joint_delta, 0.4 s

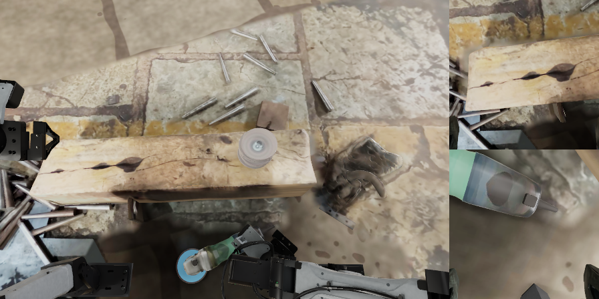R joints 82 73 30 -47 15 33, 67 -153 160, 26 -3 -96, 72 -66 22, 90. L joints 11 78 98 -85 5 13, 275 350 447, 44 0 -90, -5 -100 -2, 98. Camera 66 -28 934, 36 -1 -93, 1 -100 2

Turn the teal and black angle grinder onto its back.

R651530442648626380499 L503491505488493484500
